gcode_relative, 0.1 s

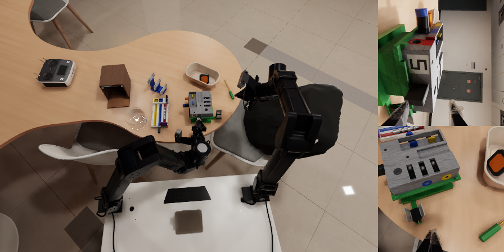R 395 -252 170, 32 70 -64, 91 -42 0, 0. L 304 -74 104, 99 -11 -13, 13 -5 99, 37. Camera -139 -7 927, 47 -2 -88, -7 -100 -1

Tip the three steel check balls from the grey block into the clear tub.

T2 G91 G1 X-0.7 Y-1.4 Z-1.7 A0.0 B0.0 C0.0 S37.2
